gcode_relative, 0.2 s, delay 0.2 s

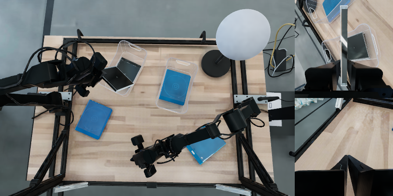R -254 92 52, -33 75 -58, 91 41 0, 0. L 102 209 244, 32 -51 -80, -59 55 -59, 10. Camera -146 25 1012, 20 0 -98, 2 -100 0

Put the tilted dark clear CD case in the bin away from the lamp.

T1 G91 G1 X0.3 Y-1.2 Z1.6
T2 G91 G1 X27.5 Y-11.0 Z-2.9 A0.9 B0.3 C4.6 S0.0
